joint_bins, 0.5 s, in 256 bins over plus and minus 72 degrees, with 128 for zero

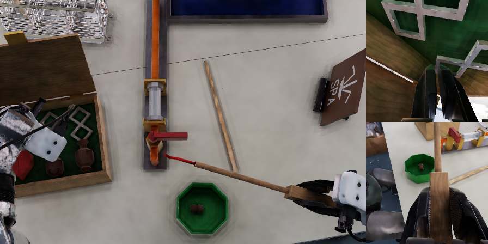R joints 33 -71 -23 -11 52 -5 71, 186 -205 130, 35 84 -41, 92 -38 1, 20. L joints -73 51 -65 51 40 -28 -51, 415 260 58, 44 17 -88, -71 67 -23, 5. Camera 72 8 930, 32 -5 -95, -16 -99 0

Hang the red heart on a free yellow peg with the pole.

128 128 128 128 128 128 128 0 132 152 140 91 115 128 123 0
